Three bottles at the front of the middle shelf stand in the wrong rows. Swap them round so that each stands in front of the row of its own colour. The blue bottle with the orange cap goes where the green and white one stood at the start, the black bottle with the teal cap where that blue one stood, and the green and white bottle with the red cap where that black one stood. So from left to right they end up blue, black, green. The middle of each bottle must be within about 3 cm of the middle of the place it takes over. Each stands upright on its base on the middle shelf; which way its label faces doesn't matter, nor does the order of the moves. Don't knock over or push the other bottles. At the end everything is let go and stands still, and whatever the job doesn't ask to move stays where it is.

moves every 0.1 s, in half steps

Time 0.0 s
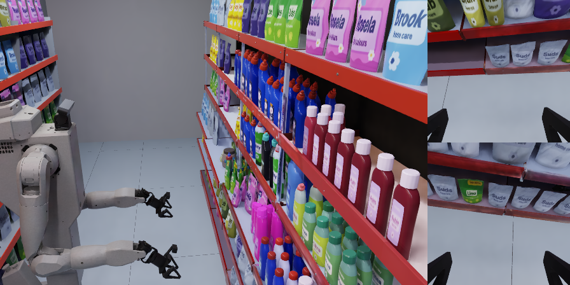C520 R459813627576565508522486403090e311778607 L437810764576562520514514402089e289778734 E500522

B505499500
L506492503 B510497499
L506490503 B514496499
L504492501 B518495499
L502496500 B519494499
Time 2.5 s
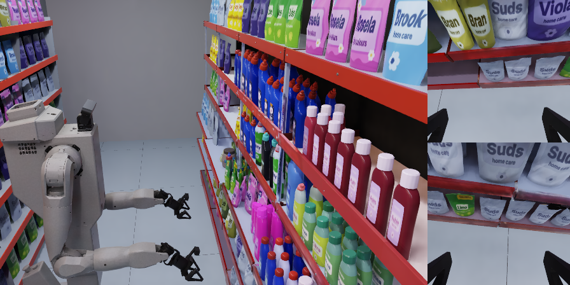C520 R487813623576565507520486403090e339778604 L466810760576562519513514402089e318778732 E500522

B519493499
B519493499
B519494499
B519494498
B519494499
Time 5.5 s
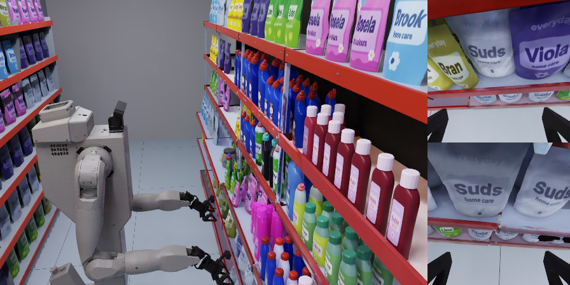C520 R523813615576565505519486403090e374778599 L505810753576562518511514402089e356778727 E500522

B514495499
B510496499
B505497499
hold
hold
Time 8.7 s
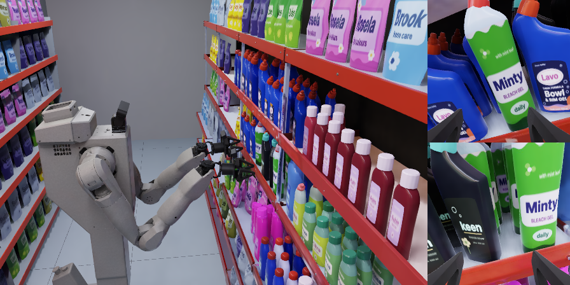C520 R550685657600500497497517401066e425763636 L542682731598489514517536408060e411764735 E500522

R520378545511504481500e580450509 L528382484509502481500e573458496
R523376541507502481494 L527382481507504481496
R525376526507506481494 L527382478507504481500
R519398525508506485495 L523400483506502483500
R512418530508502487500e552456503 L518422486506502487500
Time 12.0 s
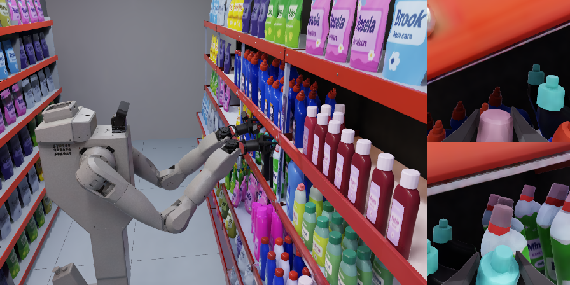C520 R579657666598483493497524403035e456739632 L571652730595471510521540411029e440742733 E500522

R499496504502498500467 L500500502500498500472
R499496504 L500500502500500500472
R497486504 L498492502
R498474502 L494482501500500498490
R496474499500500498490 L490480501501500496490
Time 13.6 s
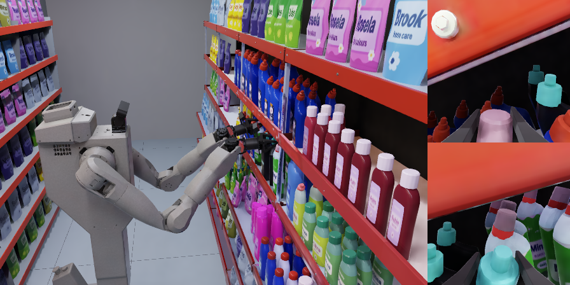C520 R579655667598483493498525403034e457738630 L568652730595469510522539411028e438744733 E500522

R496484497 L498492502
R500494498 L498494500
L498494500
L498494500
L498494500
L498494500
L498496500
L498496500
L500496500
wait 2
R488490498501496492490 L486494498501504492490
R476480497502492486490 L472492496502510484490
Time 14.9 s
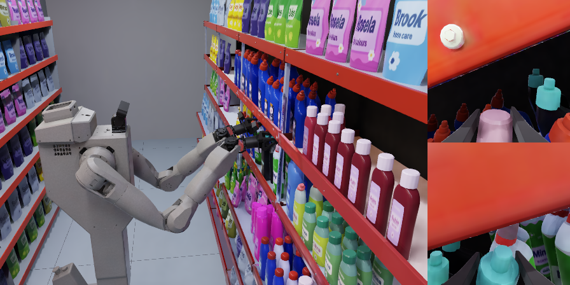C520 R577651667598479496501526403034e457738629 L566650729593465507522539410028e437745734 E500522

R457476492501492480490 L448498495506510475490
R447482491501492478490 L434510497506508473490
R465496493500496486490 L456516498502504484490
R460504497499496490490 L462506497502502486490
R444500496502496488490 L450484493503502478490
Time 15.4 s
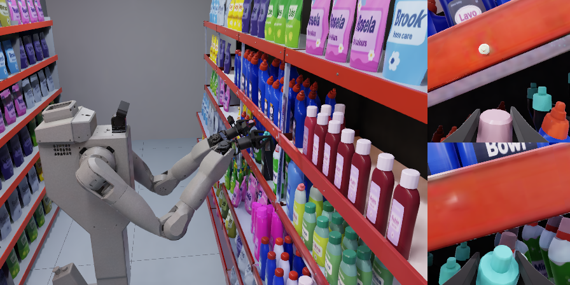C520 R567646664594465500509526404034e454743623 L554649728585448501525538411028e429752736 E500522

R428492494501496494490 L441466492505504480490
R432498493499498506490 L454468496503502494490
R433502491499500506490 L456480500500500502490
R429502486 L450488497497500504490
R443510488 L456498494
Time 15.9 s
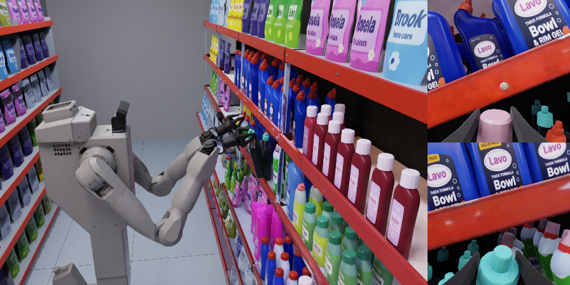C520 R551643663593463501511526404034e449749621 L542642727582443500526537411028e426754738 E500522

R456516470 L453508487
R462514450 L443510486
R467510445e472526484 L443508486
R486510442e478518483 L457506464
R501514446 L469508443
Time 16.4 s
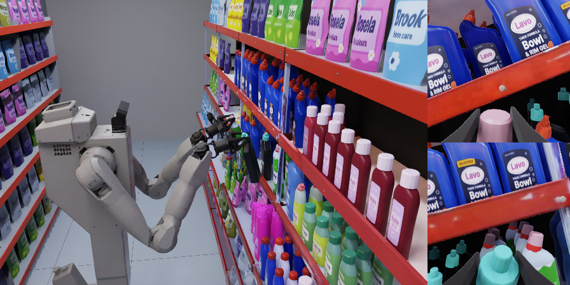C520 R542644650593463500510526404034e443754616 L529642722583444501526538411028e420759737 E500522

R507514452 L473504436500500502490
R507512448 L489502432
R507510450 L503500434
R506510458 L512500431498496502490
R503510476 L511500451
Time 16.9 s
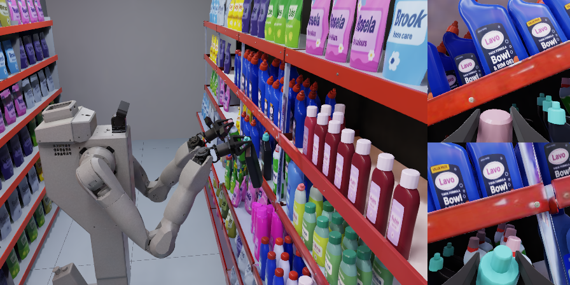C520 R544644637593464500510526404034e443755609 L527642704583444501526538411028e421759729 E500522

R505510477 L511498451
R506510475 L514498445
R507510467 L516500429
R504510474 L510500443
R503510480 L509498447498498500490
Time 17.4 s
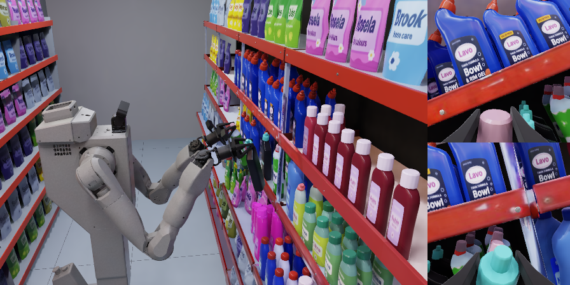C520 R544644630593464500510526404034e442755605 L529642689583444501526538411028e425758721 E500522

R504510482 L512498445
R505510475 L516500429e524482475
R505508478 L510500441e519484491
R504510484e494504497 L511496449502498502490
R504510486 L513496451500492500490
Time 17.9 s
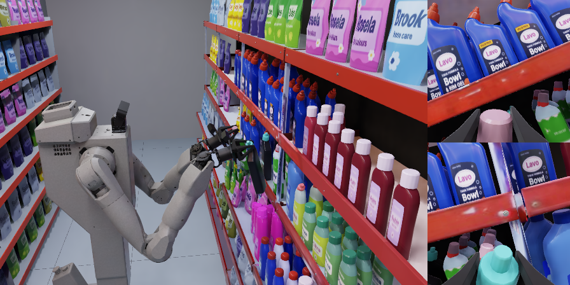C520 R545644624593464500510526404034e442755602 L532642676583444504530538412028e429754716 E500522

R505510480 L514498427
R504510486 L509500435e521482483
R504510488 L523496449e527474492
R504510484 L542492461
R504510482 L548494460500494500490
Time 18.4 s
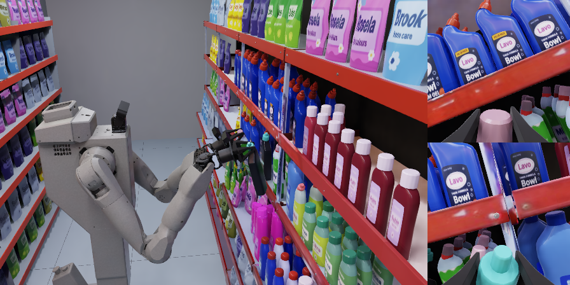C520 R545644621593464500510526404034e441756601 L536642663583444504530538413028e434750711 E500522

R504510484 L555498463
R506510487 L564496476e540458503
R506512489 L563496496e541458522
R506512487 L563496512503496496490
R504510484 L562498522501494492490
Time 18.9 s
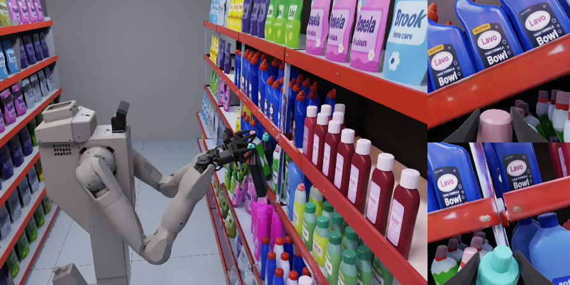C520 R546644617593464500510526404034e441756598 L550641658582443504530537412028e441742710 E500522

R503510490 L559520510e520476517
R503510496 L548534500e515482520
R504512503 L550532503500498512490
R503512504 L562530516497494522490
R502508502 L567514513496496528490
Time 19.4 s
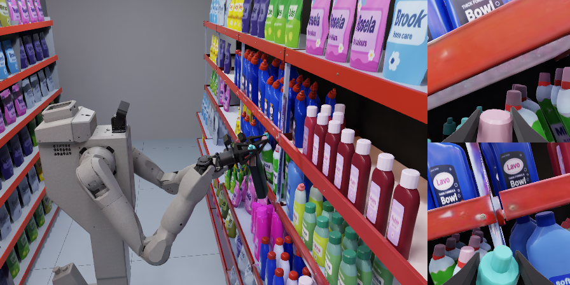C520 R546645615593464500510526404034e441756597 L565650662586449507530539413028e445738712 E500522

L559498500497500526490e533452492
L543490494495500522490e533452498
L538494499498498516490
L533502508500496514490
L532510504498498514490
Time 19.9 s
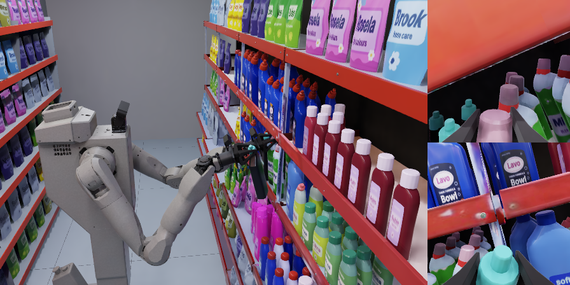C520 R547646615594465500510526404034e440756597 L577650663594466509523541412028e451728710 E500522

L523508497498500512490e515476506
L517506494499500510490e515476512
L511502495
L509510507
L509516509
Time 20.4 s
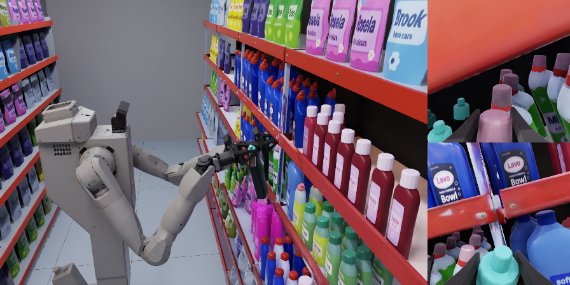C520 R547646615594465500510526404034e440756597 L579651662595471508521541411028e454725712 E500522

L509520505501498504490e502496516
L509524505e504496519
L511522508
L511522508
L510522503
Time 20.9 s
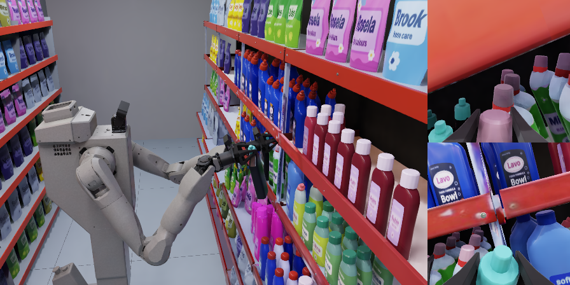C520 R547646615594465500510526404034e440756597 L580651662595470509521541411028e454724714 E500522

L508522503
L508522503
L506518503
L506516503
L504512503
L504510503
L504506503
L502504502
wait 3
L500502500500500500531
L500502500500500500531
L500500500498500500527
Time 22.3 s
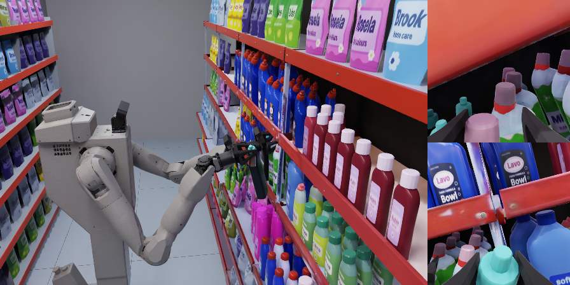C520 R547646615594465500510526404034e440756597 L580651663595471509522542412050e454724714 E500522

L499498496498502500508
L499496494
L499496494
L499496496
L497490496
L495484493
L487486492
L479488493
L459490490e497508520
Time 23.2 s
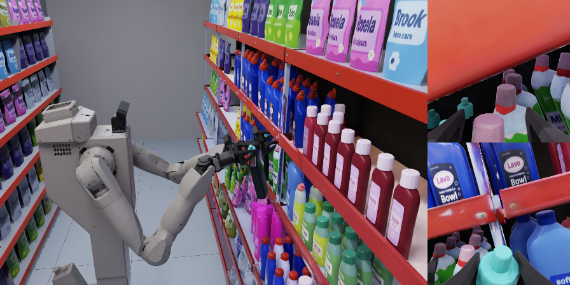C520 R547646615594465500510526404034e440756597 L577649662595471510521541411057e454725714 E500522

L447494491e492514527
L436502499
L432506513500500500500
L438508512
L453514532502506502500
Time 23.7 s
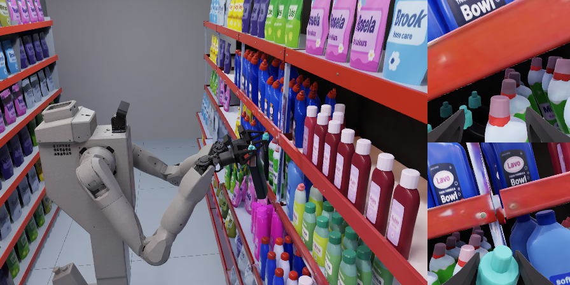C520 R547646615594465500510526404034e440756597 L561649661595471507519541411057e450730721 E500522

L461514553504512503500
L469516566506510503500e478516592
L485518581505508505500
L496516578505514505500
L497514582504514503500
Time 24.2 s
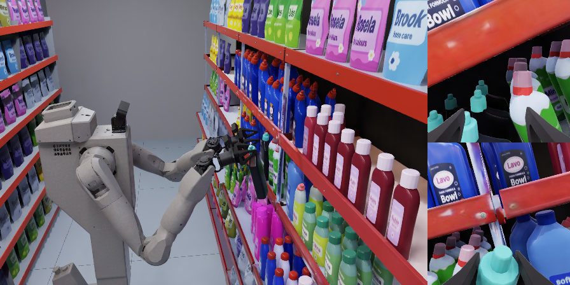C520 R547646615594465500510526404034e440756597 L556652676596474494506544410057e445733740 E500522

L498510556502506500500
L499514552504506503500
L495516550504514503500
L496516572504516503500
L503510567504504503500
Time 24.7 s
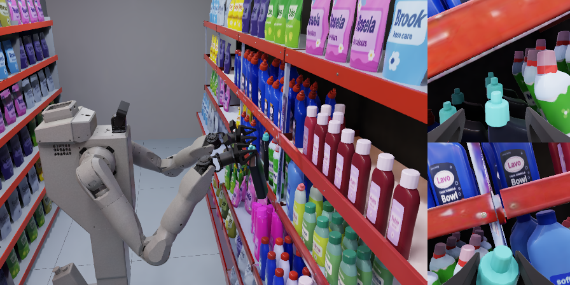C520 R547646616594465501510526404034e440756597 L556654691596476484497546411057e439733757 E500522

L502514559504506503500
L497516552504514503500
L494520570505516505500
L501512565504504503500
L502510559504506501500
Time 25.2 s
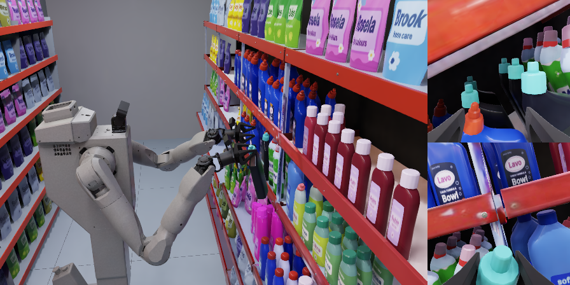C520 R547646616594465501511526404034e441756597 L555657705594478475488548413057e431731771 E500522

L497514548504514503500
L498520560503512505500
L501510565504504503500
L501510549504506503500
L500510532502508502500
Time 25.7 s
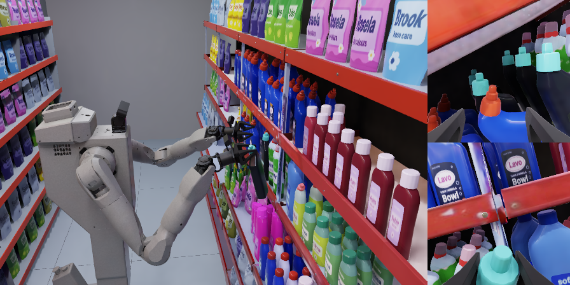C520 R547646616594465501511526404034e441756597 L555659715592481465478549416057e426729779 E500522

L500510528e486502514
L502510529502502502500
L501508520
L500506518502504500500
L500506518
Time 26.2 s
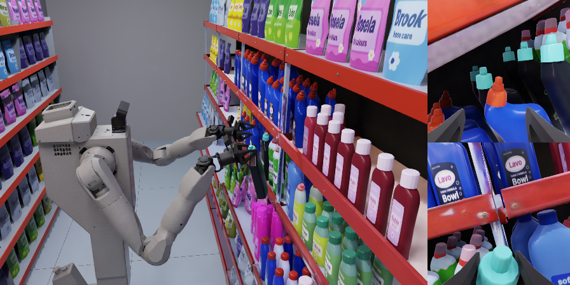C520 R547646616594465501511526404034e441756597 L554660720590482462475550417057e423729782 E500522

L501506520502502502500
L501506520
L500502512
L499500506
hold
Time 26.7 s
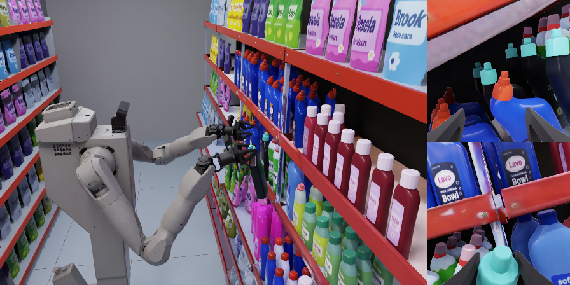C520 R547646616594465501511526404034e441756597 L555661723590483461474550417057e423728783 E500522

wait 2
L521502491
L541502481
L558502472
L558490462
L558484464
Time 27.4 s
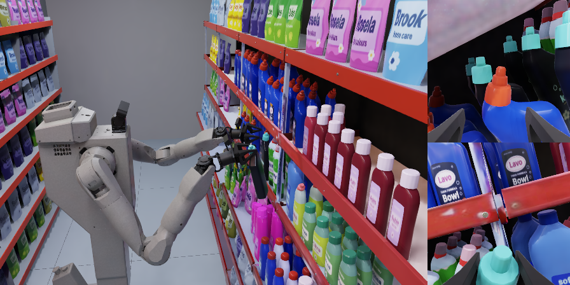C520 R547646616594465501511526404034e441756598 L566664719591484461473549417057e429727778 E500522

L555486467
L537492481
L527496483
L527500481
L526504485
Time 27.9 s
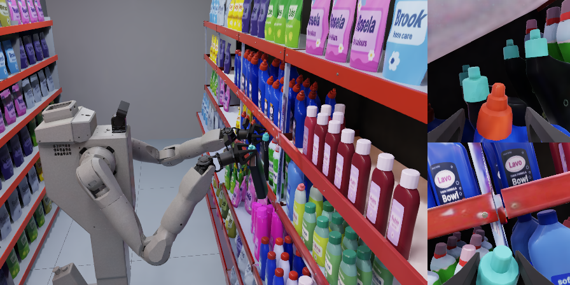C520 R547646616594465501511526404034e441756597 L574663715591483461474549417057e436724772 E500522

L518502484
L509500491500502500460
L505500497500502500460
L502502500500500500460
L506508503502496500468
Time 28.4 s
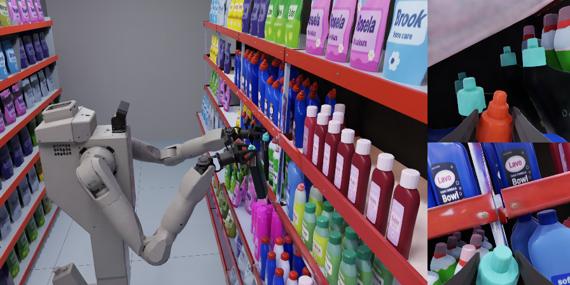C520 R547646616594465501511526404034e441756597 L575661713589482459472549417031e438723770 E500522

L504504503502498500469
L504504503502498500470
L504502503
L502486500
L500470500
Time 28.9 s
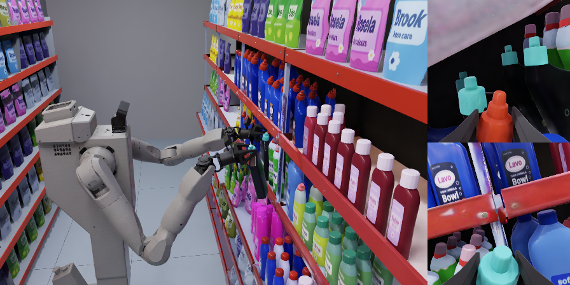C520 R547646616594465501511526404034e441756597 L576661713590483460473549417031e438723770 E500522

L492464499
L484468498
L486472498
L488474496e503500496
L492474499e503502494
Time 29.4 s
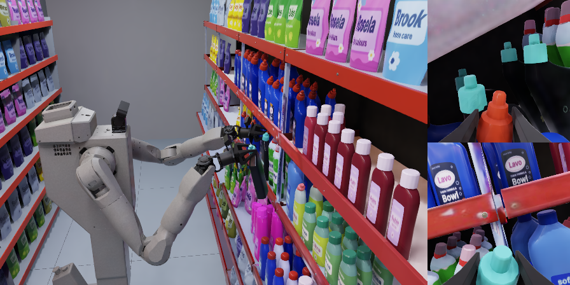C520 R547646616594465501511526404034e441756597 L576661714591486461472550418031e438723770 E500522

L492476499
L493476495
L493474495
L493476495
L493478495
L494480497
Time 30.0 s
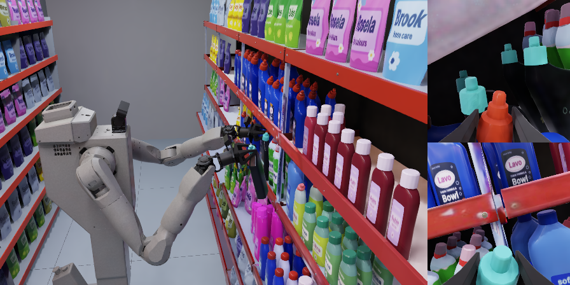C520 R547646616594465501511526404034e441756597 L575660713591486460472550418031e438723770 E500522

L498486500
L500492502
L500494502
hold
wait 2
L491500519500490500490
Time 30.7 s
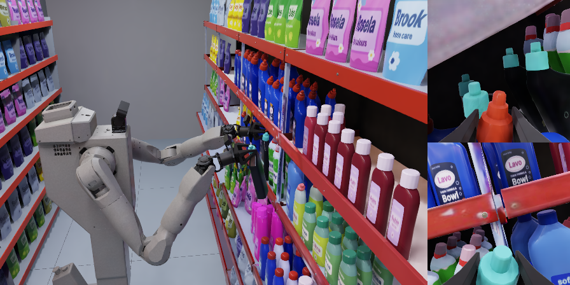C520 R547646616594465501511526404034e441756597 L575659713591484461473549417031e438723770 E500522

L485502536500482500490
L478508556500474502490
L479518576501466504490
L488520559502476502490
L489520553502478502490
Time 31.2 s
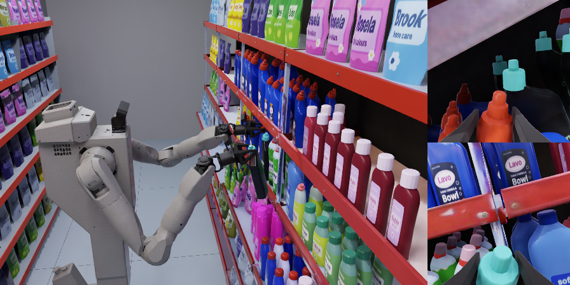C520 R547646616594465501511526404034e441756597 L571659727597484482492548413031e434726773 E500522

L487518563502470502490
L487514547502478502490
L494526525502490502490
L498540516502494500490
L499540510
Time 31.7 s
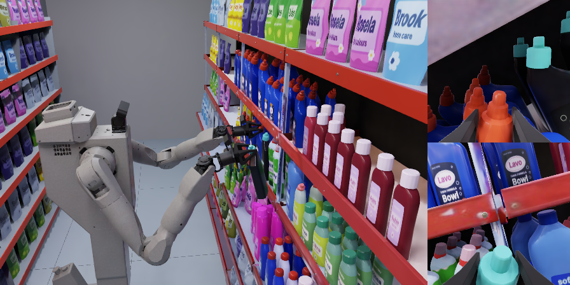C520 R547646616594465501511526404034e441756597 L569661734599484495503548412031e431729773 E500522

L499534506
R496500526500498502490 L501530504503500506528
R493500550498496500490 L503528505503500506528
R488498571498494500490 L502522502503498506524e497508495
R487494581498492498490 L502522498503498508506e499508494
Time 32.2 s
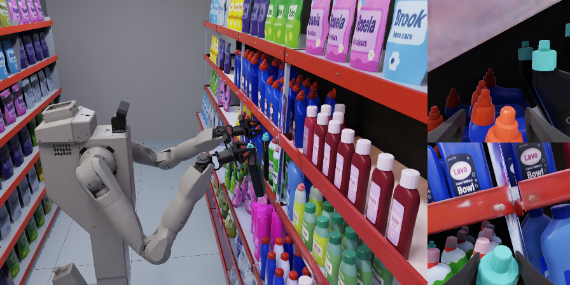C520 R546647623594466503512524404034e441756600 L568660736598480496506548412056e430730773 E500522

R486492575500494498490 L503522492503500508500
R486492571500494498490 L500528488503502508500
R487490567500494498490 L493530491503502510500
R488492573498494498490 L489532492503500510500
R488492573498494498490 L480534497503500510500
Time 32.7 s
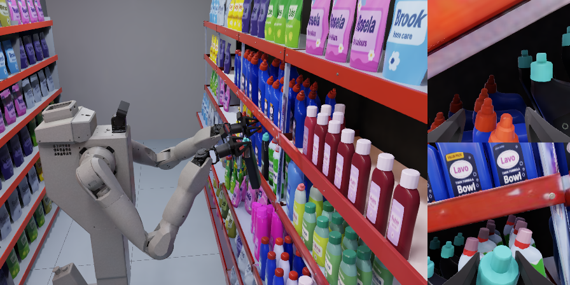C520 R542647644593465510519522404034e441756608 L564655734598479495506548413056e430730773 E500522

R488492573 L473538502503500510500
R488494571500496498490 L469540506503500508500
R490492573500494498490 L466548510503500510500
R490492573498492498490 L462548511502500512500
R488492571 L458544512503498510500
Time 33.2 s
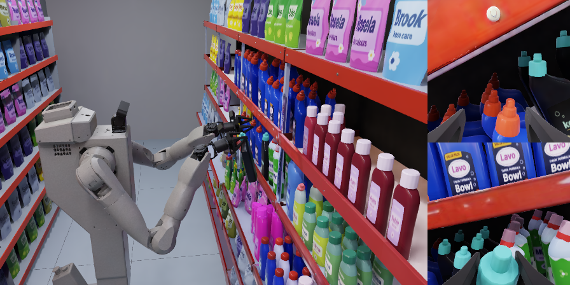C520 R540647663592465516524520405034e442755616 L554654735598479495506548412056e425732778 E500522

R488492571500496498490e502494547 L463542517503498510500
R488492575500494498490 L471544520503500510500
R487492577500492500490 L474544525503500510500
R488492573498494498490 L480544528503500510500
R488492573498494498490 L484544526503500510500
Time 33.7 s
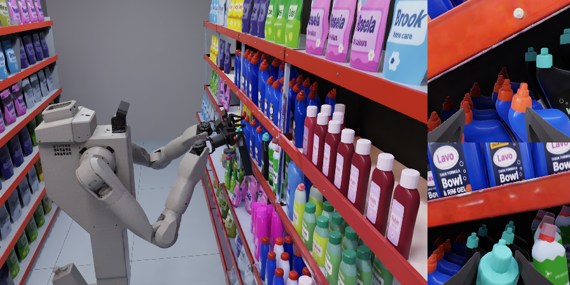C520 R537647682591465522529518406034e443753625 L545654741598479496507548412056e417734783 E500522

R490492571 L489544525503500510500
R490492573500496500490 L489542523503500510500
R487490577500494498490e519478521 L491540521503500510500
R488488575498494498490e522476513 L491540521503502510500
R511488570498494498490 L493540519503502510500
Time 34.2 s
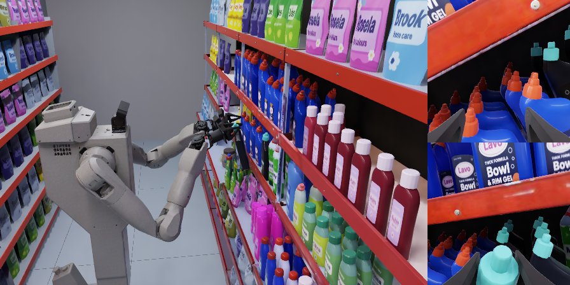C520 R535648701590466528535516408034e446750630 L541655747598479496506548412056e412734787 E500522

R537490555500498498490 L493540521503500510500
R536490547 L496540516503500510500
R544488536498498498490e536464499 L496540514503500510500
R557488524e544458490 L496540514503500510500
R557486510 L496538512501502510500
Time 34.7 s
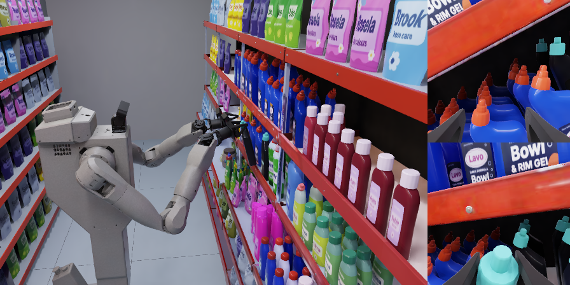C520 R546648712589466531538516409034e452743633 L538655752598479496507548413056e408734790 E500522

R562492492501506494490 L496538512501502510500
R558498502503502492490 L496540514503500510500
R565510511500500502490e529466496 L498540514503500510500
R569512510498502512490e532460500 L498540514503500510500
R564506507496502516490 L501538506503500510500
